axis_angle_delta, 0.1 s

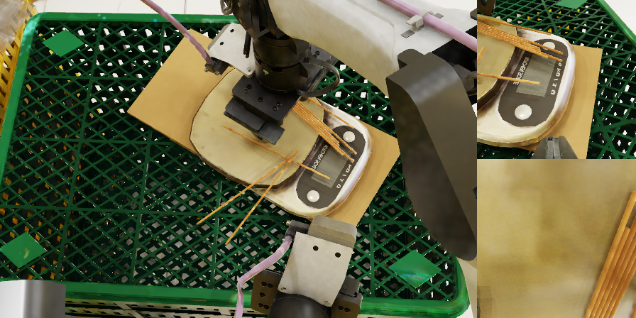R 340 -6 62, -1 0 -100, 83 -56 0, 77. L 174 -50 88, 88 -26 -40, -28 -96 1, 0. Camera -1 -7 737, 38 7 -92, 3 -100 -6

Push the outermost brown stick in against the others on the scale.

right position: 0.2 -0.5 -0.6; rotation: -0.18 -0.15 -0.97 1.4; gripper: 7.6
left position: 0.0 0.0 0.0; rotation: 0.94 -0.30 -0.15 0.1
